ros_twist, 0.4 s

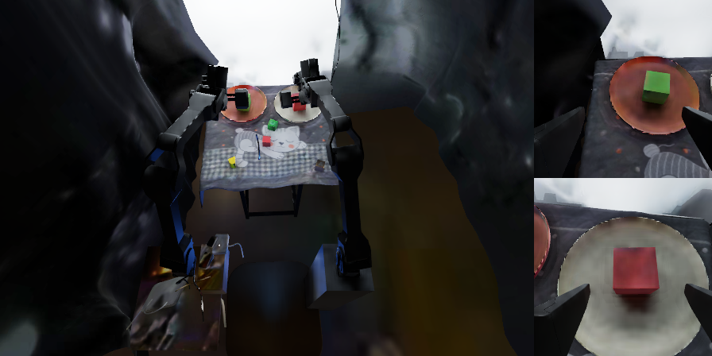R 608 -136 82, 62 11 -78, 17 -98 0, 86. L 533 149 169, 76 4 -65, 3 -100 -2, 85. Camera -190 -25 913, 48 2 -88, 0 -100 -2

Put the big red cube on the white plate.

right_twist: {linear: {x: -0.114, y: -0.056, z: 0.127}, angular: {x: 0.01, y: -0.33, z: -0.36}}
right_gripper: {position: 0.086}
left_twist: {linear: {x: 0.000, y: 0.000, z: 0.000}, angular: {x: 0.00, y: 0.00, z: 0.00}}
left_gripper: {position: 0.085}
